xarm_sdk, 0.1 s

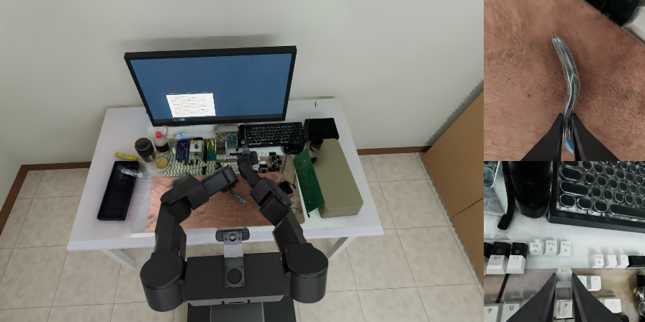R 692 -92 27, 66 -19 -72, 1 -97 26, 16. L 504 29 24, 5 -4 -100, 50 -86 7, 10. Camera -165 -21 1294, 55 -2 -84, -5 -100 -1
right.set_servo_cartesian([692.3, -91.6, 26.9, 160.3, -39.8, 13.2])
right.set_gripper_position(135)
left.set_servo_cartesian([504.0, 29.3, 24.3, 176.3, -1.4, 30.1])
left.set_gripper_position(81)

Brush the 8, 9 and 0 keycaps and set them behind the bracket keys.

right.set_servo_cartesian([691.9, -92.5, 26.1, 160.4, -39.3, 13.0])
right.set_gripper_position(92)
left.set_servo_cartesian([505.1, 31.3, 24.5, 176.1, -2.0, 30.5])
left.set_gripper_position(0)
